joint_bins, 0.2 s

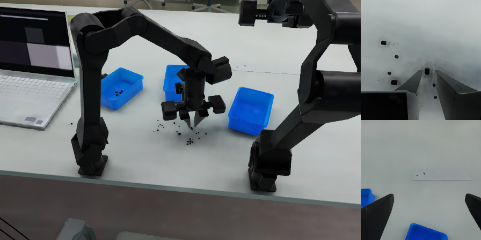R joints 0 70 74 -45 1 0, 351 -232 282, 76 -2 -65, -1 -100 1, 86. L joints -57 105 66 -52 0 -73, 173 -34 23, 1 0 -100, 28 -96 0, 15. Camera -341 -42 557, 70 6 -71, 10 -100 1

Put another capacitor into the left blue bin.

128 128 128 128 128 128 254 128 130 125 134 128 128 46
